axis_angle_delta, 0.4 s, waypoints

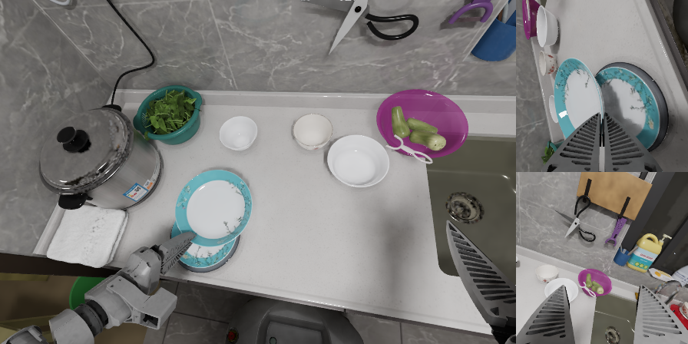R 455 -242 369, 92 -8 -37, 6 -93 35, 118. L 425 278 88, 68 -22 -69, -64 28 -72, 4. Camera 357 1 694, 39 20 -90, 16 -98 -15

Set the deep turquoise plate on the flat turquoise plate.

left position: -4.9 3.7 -1.4; rotation: -0.26 0.44 -0.86 4.5; gripper: 0.0
